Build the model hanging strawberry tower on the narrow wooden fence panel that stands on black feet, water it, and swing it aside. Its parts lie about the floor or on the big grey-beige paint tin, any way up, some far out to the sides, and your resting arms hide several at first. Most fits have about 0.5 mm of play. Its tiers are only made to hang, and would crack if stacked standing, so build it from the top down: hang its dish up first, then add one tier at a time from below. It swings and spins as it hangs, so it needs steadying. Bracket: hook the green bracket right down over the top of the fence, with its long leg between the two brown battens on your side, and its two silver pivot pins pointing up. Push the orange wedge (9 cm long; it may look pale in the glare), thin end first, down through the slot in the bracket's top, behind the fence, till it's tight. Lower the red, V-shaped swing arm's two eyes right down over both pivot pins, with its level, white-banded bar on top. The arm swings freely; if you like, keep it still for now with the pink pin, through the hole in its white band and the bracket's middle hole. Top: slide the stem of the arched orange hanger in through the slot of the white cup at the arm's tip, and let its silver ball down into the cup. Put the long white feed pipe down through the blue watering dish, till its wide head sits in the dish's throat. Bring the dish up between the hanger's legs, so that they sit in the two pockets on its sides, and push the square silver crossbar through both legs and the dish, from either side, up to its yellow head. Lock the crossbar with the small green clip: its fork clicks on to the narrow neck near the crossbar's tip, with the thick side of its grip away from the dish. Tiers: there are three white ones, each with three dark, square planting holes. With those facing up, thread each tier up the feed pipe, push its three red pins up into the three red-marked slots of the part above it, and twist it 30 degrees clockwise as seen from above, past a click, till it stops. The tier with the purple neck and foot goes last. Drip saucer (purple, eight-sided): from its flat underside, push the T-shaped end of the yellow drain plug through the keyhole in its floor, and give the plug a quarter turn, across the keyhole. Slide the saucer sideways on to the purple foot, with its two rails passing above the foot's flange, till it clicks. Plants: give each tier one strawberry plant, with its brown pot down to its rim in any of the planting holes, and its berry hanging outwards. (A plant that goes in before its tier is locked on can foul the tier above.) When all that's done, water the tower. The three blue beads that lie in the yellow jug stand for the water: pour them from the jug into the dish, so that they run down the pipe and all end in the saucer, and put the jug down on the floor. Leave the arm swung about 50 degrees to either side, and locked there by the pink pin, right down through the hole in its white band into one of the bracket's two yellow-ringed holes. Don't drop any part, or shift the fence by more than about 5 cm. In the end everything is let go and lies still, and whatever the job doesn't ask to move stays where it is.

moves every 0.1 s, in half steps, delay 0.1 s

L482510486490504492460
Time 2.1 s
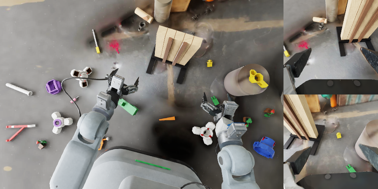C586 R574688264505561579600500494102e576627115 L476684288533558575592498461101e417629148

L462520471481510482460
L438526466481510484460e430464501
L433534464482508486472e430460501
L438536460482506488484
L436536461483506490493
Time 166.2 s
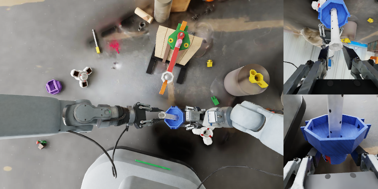C586 R531699233436576493502511599058e628575201 L514662239585552499489521597029e384560243

L506514499
L506514499
L505514497
L506514499e525500525
L506514499e530498527
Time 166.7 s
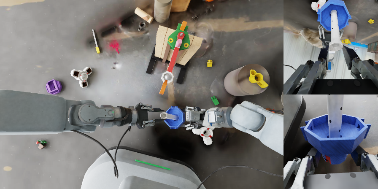C586 R531699233436576493502511599058e628575201 L516665239585552499489521597029e388560248

L504512499
L500506500
hold
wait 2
L512524497
L523546494
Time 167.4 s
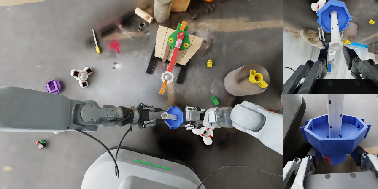C586 R531699233436576493502511599058e628575201 L516666238585552499489521597029e392560251

L517534496
L514528497e548512533
L517532496e557512537
L517534496
L508522498
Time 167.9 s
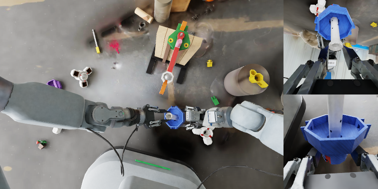C586 R531699233436576493502511599058e628575201 L521674237585552499489521597029e403565259

L508518498
L510518498e531508515
L510518498e534508518
L506514499
L506514499
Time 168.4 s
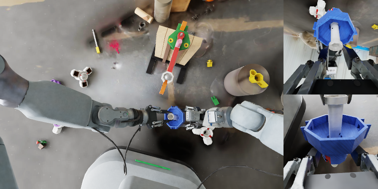C586 R531699233436576493502511599058e628575201 L524680236585552499489521597029e409569262

L506514499
L508514498
L506510500e521504509
L502504500e517500508
hold
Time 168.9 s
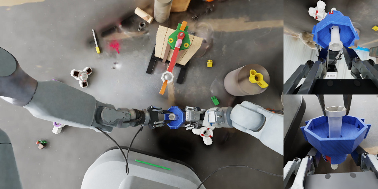C586 R531699233436576493502511599058e628575201 L526682236585552499489521597029e413571264

hold
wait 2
L506512499
L512522497502500500490
L514526497
L512524497
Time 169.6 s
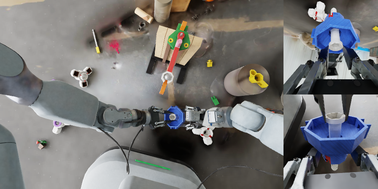C586 R531699233436576493502511599058e628575201 L527685236585552499489520597029e415573265

L510520498
L506512499e520506507
L506510499e520504507
L506512499
L508514500
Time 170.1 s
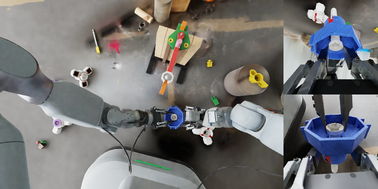C586 R531699233436576493502511599058e628575201 L529688235585552499489520597029e420576266

L508514500
L506510499
L502504500
hold
hold
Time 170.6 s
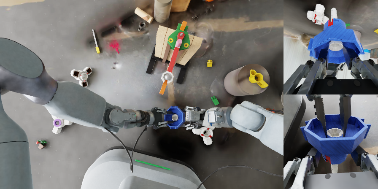C586 R531699233436576493502511599058e628575201 L530691235585552499489520597029e421578266

hold
L502502500500500500514
L500502500500500500509
L500500500500500500507
hold
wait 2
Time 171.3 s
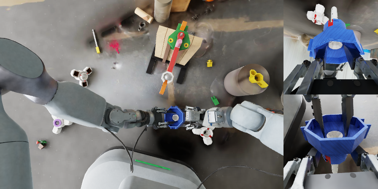C586 R531699233436576493502511599058e628575201 L530691235585552499489520597037e421578266

L477486500
L454472499
L442466498
L446464497
L453454502
L462446504
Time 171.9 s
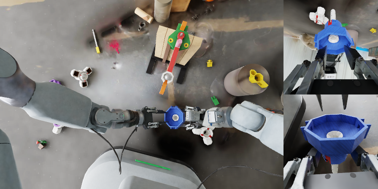C586 R531699233436576493502511599058e628575201 L519684236585552499489520597037e411570263

L456472515499496511508e446454475
L445504527497492519508e455462476
L442514533495488522505
L442514533495486522500
L440510532495484522500
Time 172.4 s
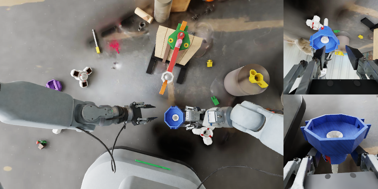C586 R531699233436576493502511599058e628575201 L505682242577563503479520596044e400558258

L438508530495484520500
L438506530494484518500
L436506531494482518500
L435502529494478516500
L437502527493476514500
